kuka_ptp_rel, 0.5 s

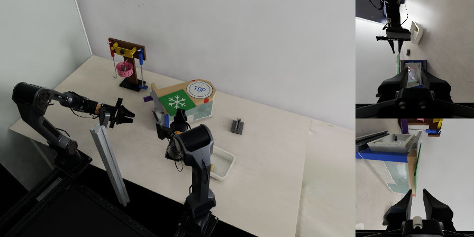R joints 52 96 -25 40 -65 -109, 332 -86 178, 96 27 -12, 9 11 99, 25. L joints 10 82 -21 87 -60 43, 236 118 159, 37 -84 -39, -29 29 -91, 29. Camera -352 -370 993, 60 27 -75, 41 -91 0

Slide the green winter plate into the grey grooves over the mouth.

R: PTP_REL {A1 -1.67, A2 1.07, A3 -1.41, A4 -1.98, A5 1.21, A6 -0.03}
L: GRIP(30.4)
